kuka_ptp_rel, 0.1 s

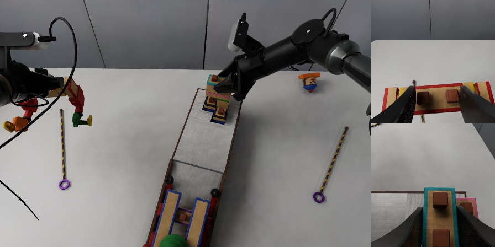R joints 11 116 -92 49 58 -85, 438 -76 182, 19 69 -70, 96 -28 -1, 31. L joints 5 72 -50 -8 22 6, 370 325 255, 78 4 -63, 7 -100 3, 44. Camera -35 5 665, 58 1 -81, 1 -100 0

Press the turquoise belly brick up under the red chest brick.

R: PTP_REL {A1 0.03, A2 0.02, A3 0.38, A4 0.20, A5 -0.28, A6 -0.35}
R: GRIP(17.2)
L: GRIP(30.3)
